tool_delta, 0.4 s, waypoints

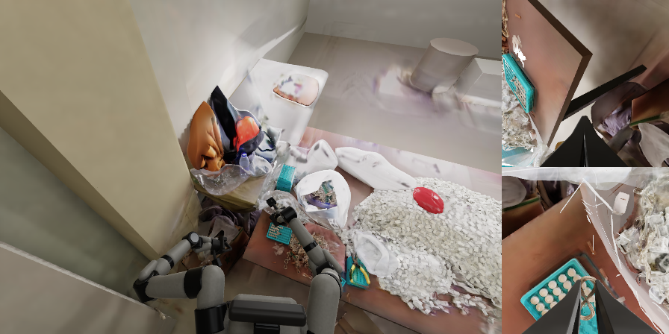R 136 1156 580, -17 91 37, 83 -7 55, 12. L -115 1201 424, 71 70 7, -70 71 -7, 0. Camera 1257, 0 77 63, 100 0 0

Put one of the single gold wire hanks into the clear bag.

R573545545491519534495 L500500500500500500500
